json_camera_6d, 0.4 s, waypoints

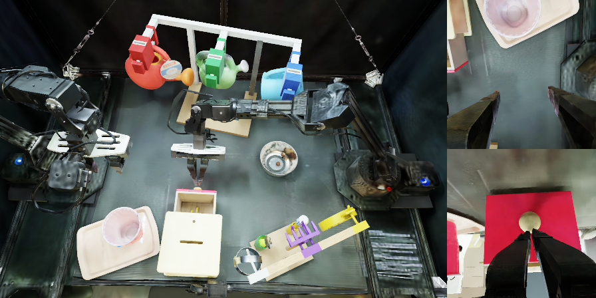R -76 98 801, -6 92 39, 100 7 -2, 0. L -264 46 621, -3 63 78, -100 -6 0, 49. Camera 840, 2 -45 -89
{"right": {"position": [-0.076, 0.098, 0.801], "rotation": [0.050, -0.387, 0.921, 0.997, 0.072, -0.024], "gripper": 0.000}, "left": {"position": [-0.264, 0.046, 0.621], "rotation": [-0.046, 0.777, -0.628, -0.998, -0.057, 0.002], "gripper": 0.049}}

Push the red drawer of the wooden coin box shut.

{"right": {"position": [-0.077, 0.138, 0.777], "rotation": [0.038, -0.395, 0.918, 0.998, 0.061, -0.015], "gripper": 0.000}, "left": {"position": [-0.264, 0.046, 0.621], "rotation": [-0.050, 0.777, -0.627, -0.998, -0.059, 0.006], "gripper": 0.050}}
